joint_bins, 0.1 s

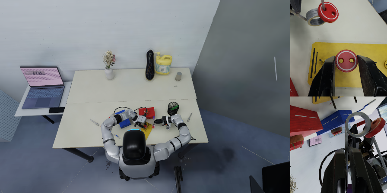R joints -56 -70 78 25 -102 7 -71, 276 -137 95, 8 92 -38, -91 22 34, 2. L joints -87 33 -94 22 -52 -2 -57, 253 -54 75, -33 -63 -70, -88 47 -1, 25. Camera -195 -49 1213, 54 -1 -84, -5 -100 -1

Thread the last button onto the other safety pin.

128 128 128 128 128 128 128 0 122 140 133 108 116 143 144 0
